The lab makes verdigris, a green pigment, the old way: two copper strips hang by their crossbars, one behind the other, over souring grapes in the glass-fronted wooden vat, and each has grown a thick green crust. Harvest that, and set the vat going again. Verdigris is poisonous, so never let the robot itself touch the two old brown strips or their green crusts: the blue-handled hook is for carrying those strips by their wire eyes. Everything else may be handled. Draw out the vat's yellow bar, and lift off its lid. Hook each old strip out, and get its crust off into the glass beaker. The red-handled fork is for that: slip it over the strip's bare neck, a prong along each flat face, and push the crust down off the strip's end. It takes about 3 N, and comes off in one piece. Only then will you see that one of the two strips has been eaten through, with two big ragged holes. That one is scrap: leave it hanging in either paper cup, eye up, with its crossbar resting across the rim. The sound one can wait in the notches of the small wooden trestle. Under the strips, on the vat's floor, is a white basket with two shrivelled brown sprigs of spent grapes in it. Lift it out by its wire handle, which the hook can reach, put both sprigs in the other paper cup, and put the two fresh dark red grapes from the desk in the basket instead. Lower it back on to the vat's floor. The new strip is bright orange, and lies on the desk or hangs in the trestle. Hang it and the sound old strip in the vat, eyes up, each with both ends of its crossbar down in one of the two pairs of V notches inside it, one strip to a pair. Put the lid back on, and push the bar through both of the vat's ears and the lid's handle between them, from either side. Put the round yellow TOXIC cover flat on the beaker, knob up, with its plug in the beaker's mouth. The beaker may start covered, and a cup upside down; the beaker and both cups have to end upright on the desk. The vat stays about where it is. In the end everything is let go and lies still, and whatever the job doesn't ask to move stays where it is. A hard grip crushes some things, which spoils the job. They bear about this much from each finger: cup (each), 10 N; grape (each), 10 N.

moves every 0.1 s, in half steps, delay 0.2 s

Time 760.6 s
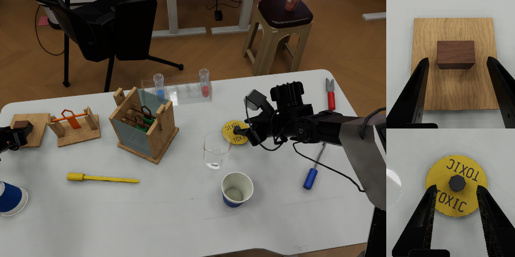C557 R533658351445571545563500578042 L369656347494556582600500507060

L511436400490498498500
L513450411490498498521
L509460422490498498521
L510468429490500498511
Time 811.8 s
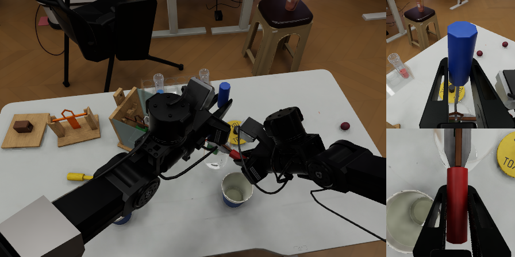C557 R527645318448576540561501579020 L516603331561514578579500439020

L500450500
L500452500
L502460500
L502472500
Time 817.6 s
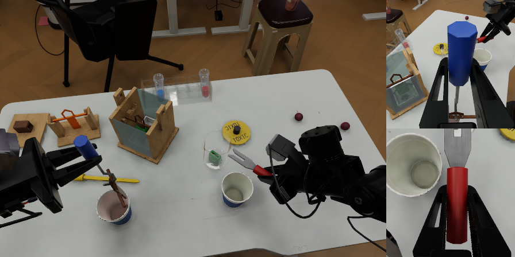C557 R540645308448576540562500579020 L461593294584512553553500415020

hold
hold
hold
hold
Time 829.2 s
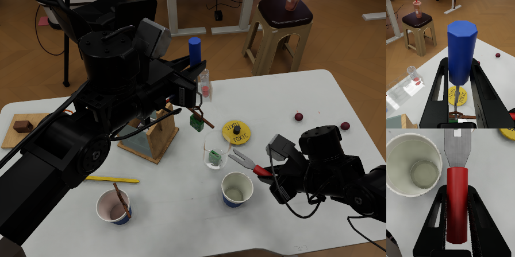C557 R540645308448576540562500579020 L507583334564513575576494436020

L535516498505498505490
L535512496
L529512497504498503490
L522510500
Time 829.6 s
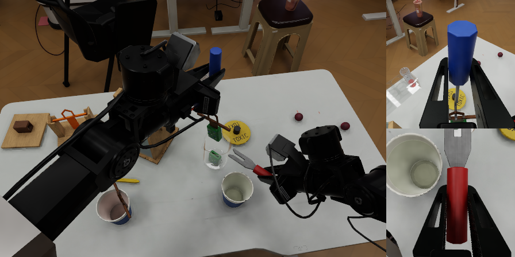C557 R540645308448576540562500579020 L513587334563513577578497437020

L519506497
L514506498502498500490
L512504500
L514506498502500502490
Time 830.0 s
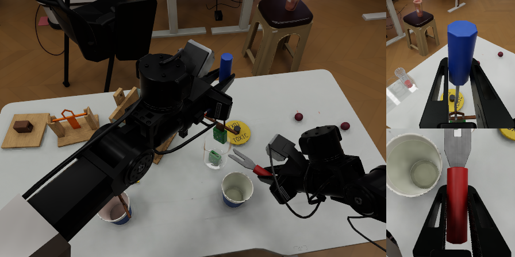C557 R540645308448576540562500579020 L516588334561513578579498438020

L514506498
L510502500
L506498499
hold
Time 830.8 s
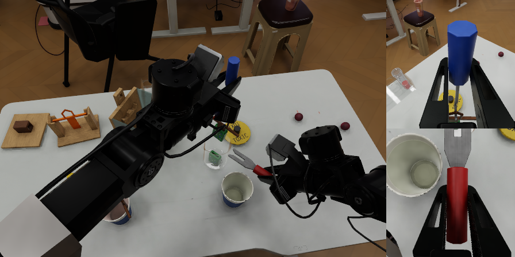C557 R540645308448576540562500579020 L519590334561514578579499438020

hold
hold
hold
hold
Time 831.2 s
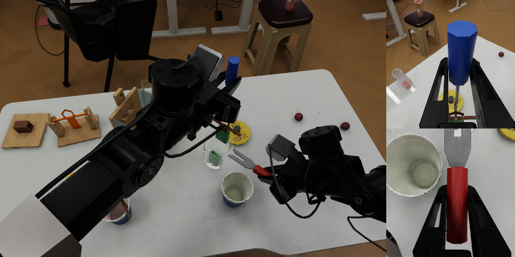C557 R540645308448576540562500579020 L519590334561514578579499438020

hold
hold
hold
hold
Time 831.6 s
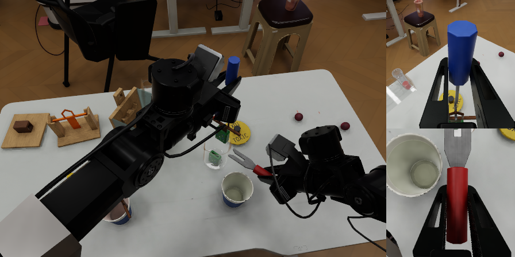C557 R540645308448576540562500579020 L519590334561513578579499438020

hold
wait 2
R505500505 L498512498502498500490
R510500512 L497526495
R511500516 L497546493
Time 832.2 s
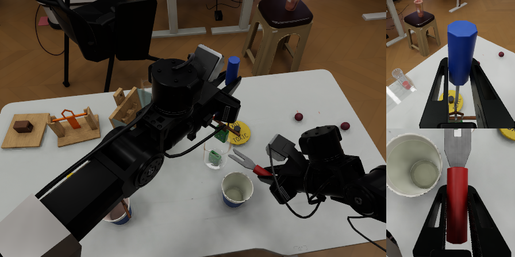C557 R541645308448575540561500579020 L519590334561511579579500439020

R513502518 L501556496
R508504512 L500558498
R503502505 L500558498
L500536498
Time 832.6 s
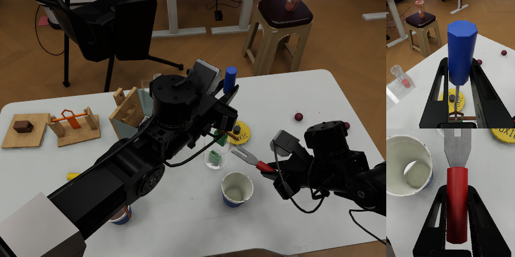C557 R543645311448575541562500579020 L519600334561512579579500439020

L498514498
R481502515
R463504528
R451504536
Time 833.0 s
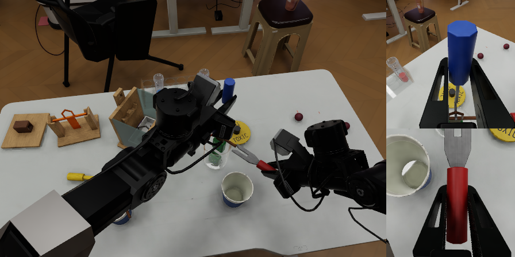C557 R542644312448575541562500579020 L519603334561513578579500439020

R451502536
R451500536
R451500536
R468502521
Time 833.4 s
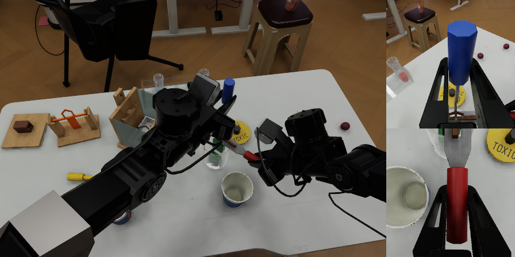C557 R533644319448575541562500579020 L518603334561513579579500439020

R487502506
hold
hold
L500484498
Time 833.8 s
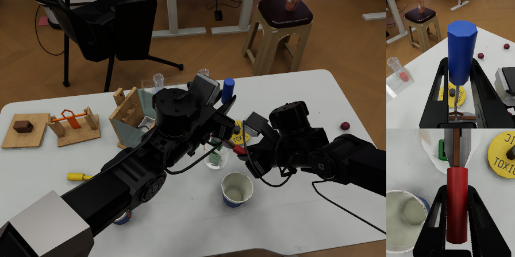C557 R529645322448576540561501579020 L518603334560513579579500439020

L500468498
L500452498
L498446498
L498452498
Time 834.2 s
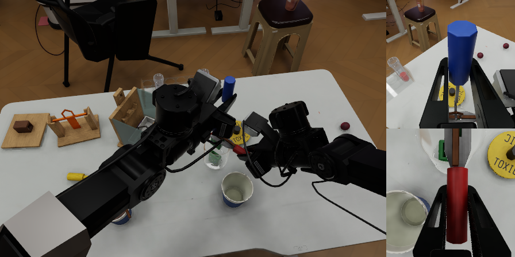C557 R529645322448575540561501579020 L518598333560514578579500439020

L500460498505500497490
L500468500
L500484500
L500490502
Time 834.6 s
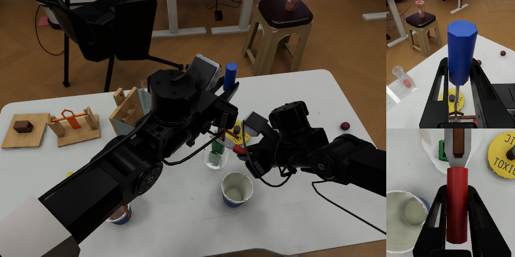C557 R529645322448576540561501579020 L518591333561511579579500439020

L500492502
L500488502
L500488502
L500488502
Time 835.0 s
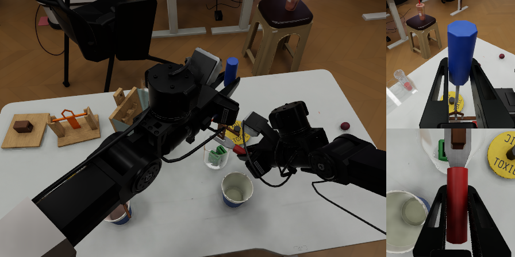C557 R529645322448576540561501579020 L518588333561511579579500439020

L500494502
hold
L500504502
L500506502
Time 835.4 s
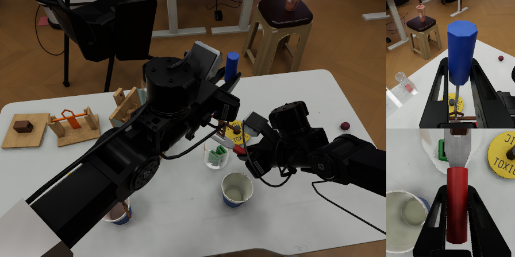C557 R529645322448576540561501579020 L518586333561510579579500439020

L502506502
L500504502
L500502502
hold
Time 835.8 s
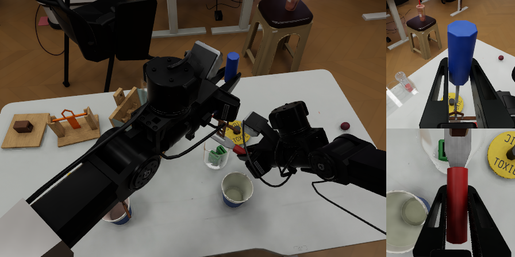C557 R529645322448576540561501579020 L518586333561511579579500439020

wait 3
R521500485 L472492499504502501490
R542500469 L444482496506504501490
R555498461 L421472497506502501490
R534498477 L446476497
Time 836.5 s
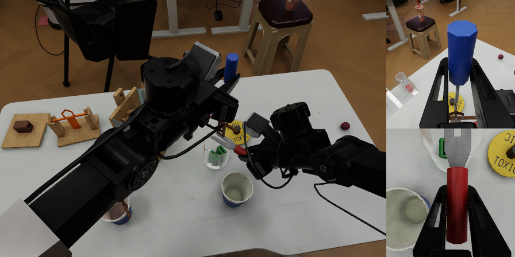C557 R532645319448576540561500579020 L515586332562511577578502437020

R537502476502500502490 L453478490504500501490
R546506469504496503490 L446478481506504503490
R562508460 L430474480506504503490
R548532478502492502490 L428466471506502501490
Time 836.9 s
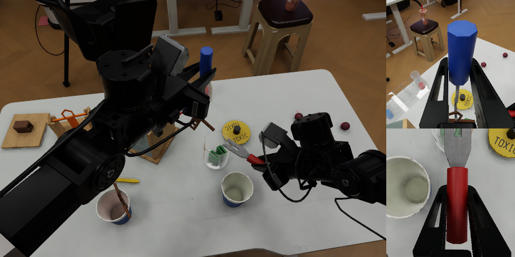C557 R542646311447575540560500580020 L502581330564509576576506436020

R536556494501486504490 L433466464506502501490
R532574501497486504490 L438468461506504503490
R523556498494492501490 L460482475
R513552504494492497490 L463486469500502502490
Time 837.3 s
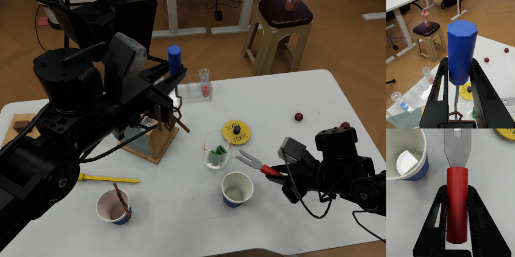C557 R547653310441572537552499586020 L491575324565507575575509434020

R506554511501486496490 L459486456499506504490
R510568512497486493490 L446478450501506504490
R508548503495492495490 L463478467
R504530501 L466484464502502500490
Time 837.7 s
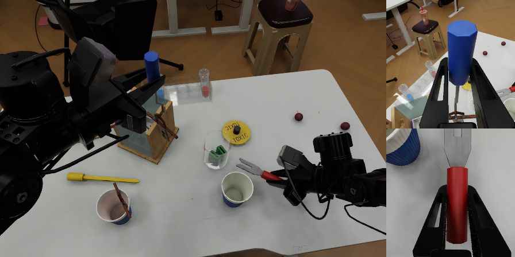C557 R549663311441574531544498590020 L483573317568509573572511432020

R502524500 L462492451498506502490
R502530500 L453494443497506504490
R502522498 L468488460
R501510496 L471492458500504500490
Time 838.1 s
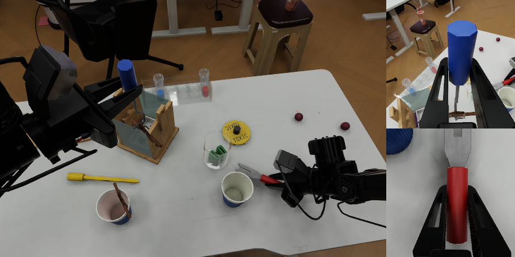C557 R550669311441575530543499590020 L475570308570510571570512429020

L466502448496508501490
L455508442493506503490
L454512439496508501490
L453520441496510499490
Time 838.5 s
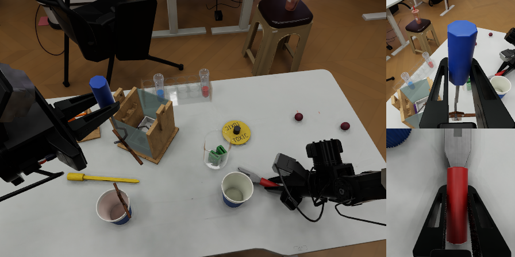C557 R550670311441576529543500590020 L470570299573513567566511426020

L454532448492508499490
L455548464490508496490
L459560477493508495490
L461564489492506497490
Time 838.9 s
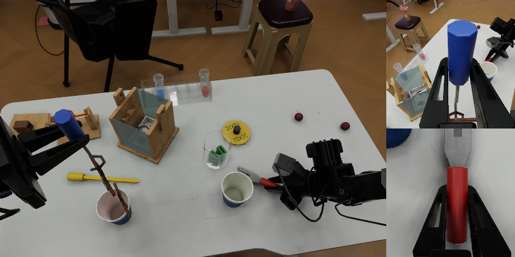C557 R550670311441575529543500590020 L461576288580513559559508419020

L475544494492502497490
L480534501494502497490
L484532501496504497490
L485534504496504497490
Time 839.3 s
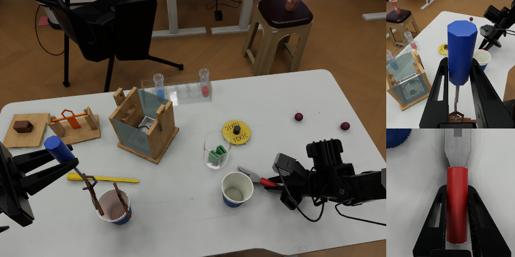C557 R550670311441575529543500590020 L456584287581513557556505418020

L487530502497502495490
L489526504
L491522503496502497490
L494518501
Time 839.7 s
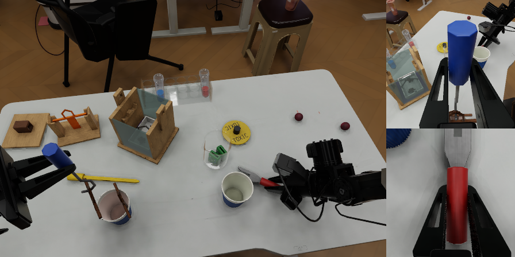C557 R550670311441575529543500590020 L454589287583512555555503417020

L494516501
L494516501496502497490
L494516501
L496512501
